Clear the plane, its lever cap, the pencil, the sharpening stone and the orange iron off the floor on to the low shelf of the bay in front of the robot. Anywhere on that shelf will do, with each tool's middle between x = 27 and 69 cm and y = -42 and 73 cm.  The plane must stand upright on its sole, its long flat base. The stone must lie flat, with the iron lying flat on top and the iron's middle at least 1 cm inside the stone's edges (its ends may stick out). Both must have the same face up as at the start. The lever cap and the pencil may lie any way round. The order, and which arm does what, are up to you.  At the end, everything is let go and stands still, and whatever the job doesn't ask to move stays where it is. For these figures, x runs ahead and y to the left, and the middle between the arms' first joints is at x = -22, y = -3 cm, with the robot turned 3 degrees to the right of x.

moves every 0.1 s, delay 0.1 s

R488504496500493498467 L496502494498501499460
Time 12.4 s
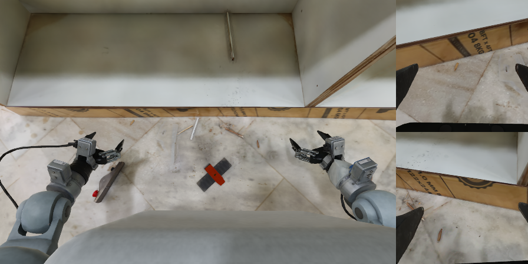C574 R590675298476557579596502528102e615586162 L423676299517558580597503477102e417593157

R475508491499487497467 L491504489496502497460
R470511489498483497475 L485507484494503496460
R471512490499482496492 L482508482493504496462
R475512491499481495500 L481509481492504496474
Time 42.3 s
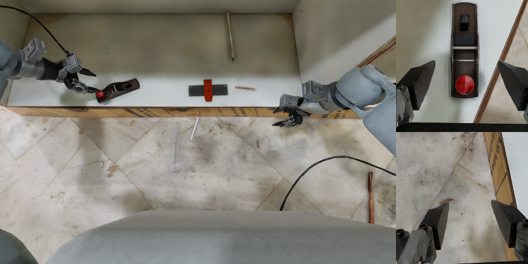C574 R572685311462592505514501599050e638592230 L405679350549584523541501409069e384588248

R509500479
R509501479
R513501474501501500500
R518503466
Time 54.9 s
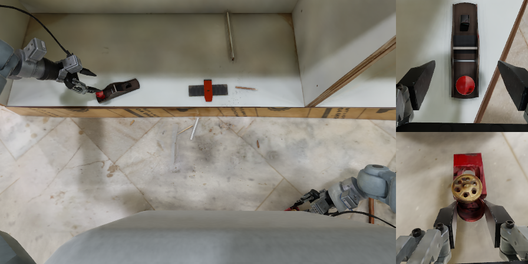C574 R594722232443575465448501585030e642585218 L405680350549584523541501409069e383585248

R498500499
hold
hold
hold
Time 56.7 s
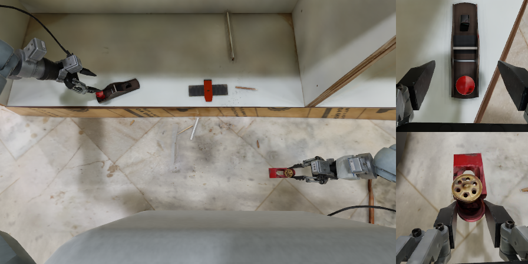C574 R584699268433574499500501600030e647568220 L405680350549584523541501409069e383585248

R498490527501512499490
R497489532500515500490
R498491527500512500490
R498491527501512500490
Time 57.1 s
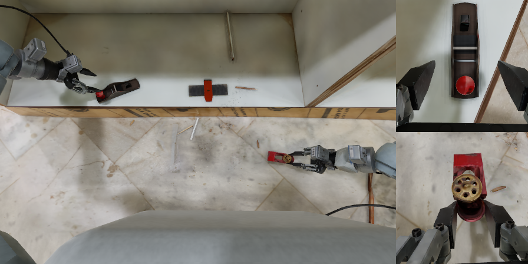C574 R583694281434574513521501598030e648566220 L405680350549584523541501409069e383585248

R498491533501515499490
R498492527500512500490
R497492527500512500490e499504496
R499493534500515499490
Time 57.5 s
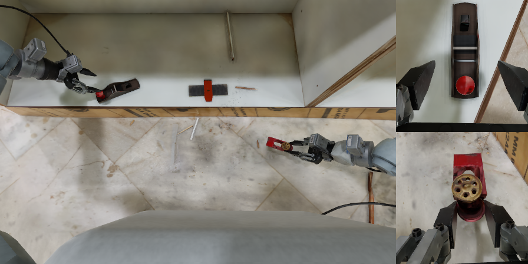C574 R582692292438575525539501592030e648566220 L405680350549584523541501409069e383585248

R496492528501512500490
R496493527501512500490
R497494533500515500490
R496494529501512501490
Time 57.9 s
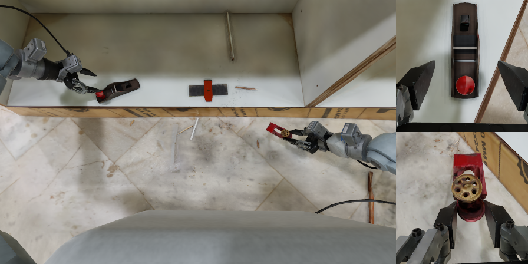C574 R581690302444575536555501584030e648568219 L405680350549584523541501409069e383585248

R497494531501511501490
R499497534500514500490
R497495533501513500490
R497496532501512500490
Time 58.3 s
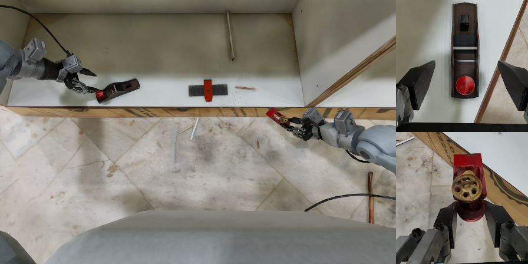C574 R580688315452574547571501571030e646575219 L405680350549584523541501409069e383585248

R498498536501513500490
R498498537501513500490
R500501536501513500490e486532502
R501504538501513500490
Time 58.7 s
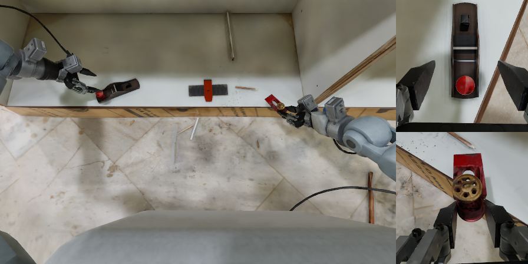C574 R579689328461574555582501557030e642584220 L405680350549584523541501409069e383585248

R501506540500513500490
R503503526500508500490
R503506524501507500490
R505513525500508499490
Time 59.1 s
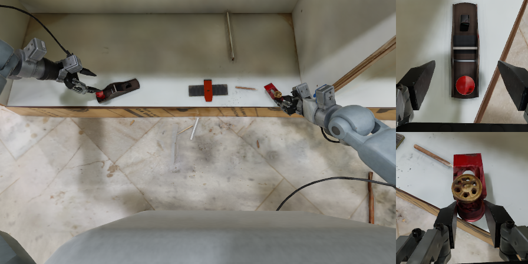C574 R579691339469574559589501546030e636596223 L405680350549584523541501409069e383585248

R502514526500508500490
R504511520500507499490
R504511514500504499490
R503511510
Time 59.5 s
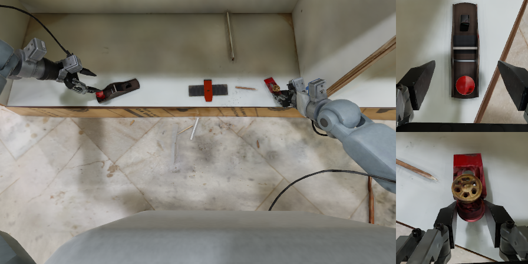C574 R578696347474574562593501538030e631603226 L405680350549584523541501409069e383585248

R504510508
R503508507
R502506506500501500490
R502506506e500499508
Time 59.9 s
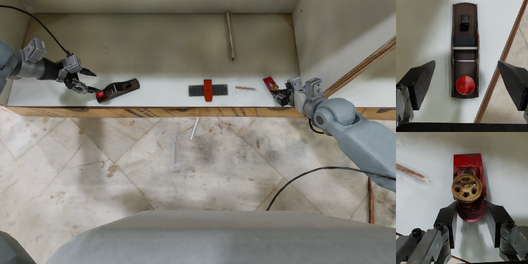C574 R579699350474574562593501537030e629605228 L405680350549584523541501409069e383585248

R502507505e500498509
R504507504
R505505503
R502502502
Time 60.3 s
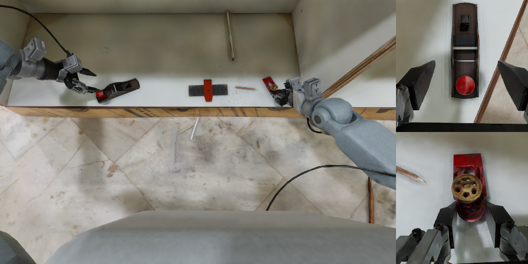C574 R579702351474574562593501537030e629605230 L405680350549584523541501409069e383585248

R500500502
hold
hold
hold
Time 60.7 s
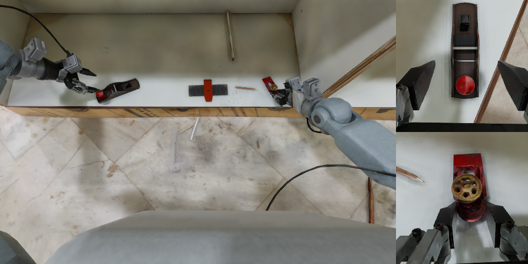C574 R579702351474574562593501537030e628605230 L405680350549584523541501409069e383585248

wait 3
R501500500500500500517
R501500500500500500517
R500500500500500500515
R500500500500500500505
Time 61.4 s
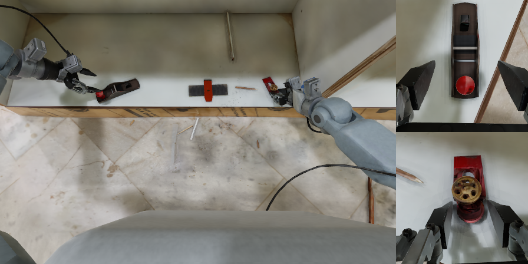C574 R579702351474574562593501537043e628605230 L405680350549584523541501409069e383585248

hold
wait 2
R502494494
R505487489
R507476483
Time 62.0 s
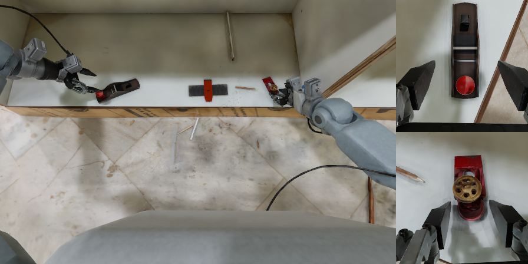C574 R581700349474574562593501537045e631602228 L405680350549584523541501409069e383585248

R507469479
R506463477
R505461477
R501475486
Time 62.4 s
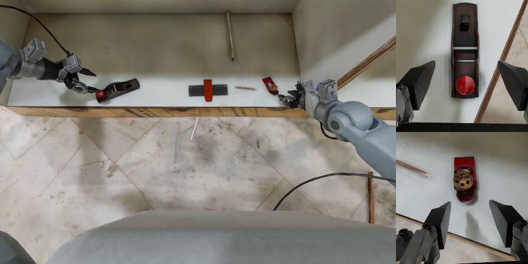C574 R585686341475574562593501536045e637594223 L405680350549584523541501409069e383585248

R498491495
R498500497
hold
hold
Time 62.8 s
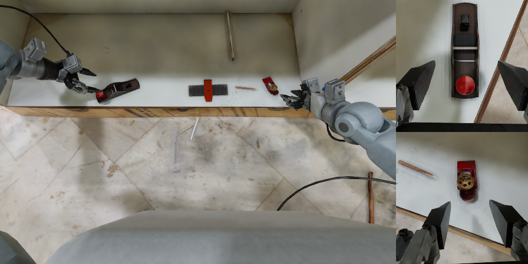C574 R584684340474574562593501537045e640590221 L405680350549584523541501409069e383585248

hold
hold
hold
hold
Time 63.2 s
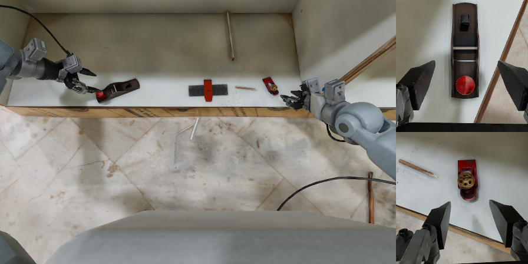C574 R584684340474574562593501537045e640589221 L405680350549584523541501409069e383585248

hold
hold
hold
hold
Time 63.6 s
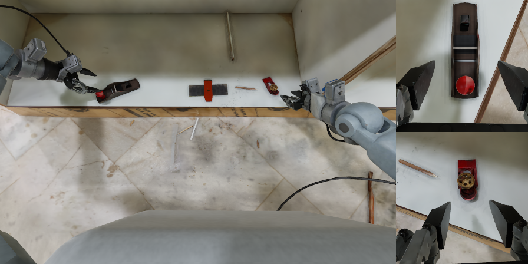C574 R584684340474574562593501537045e640589221 L405680350549584523541501409069e383585248

hold
hold
hold
hold
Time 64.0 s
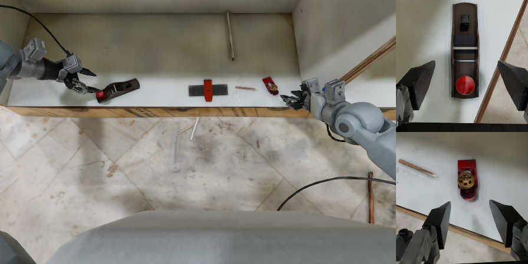C574 R584684340474574562593501537045e640589221 L405680350549584523541501409069e383585248

done
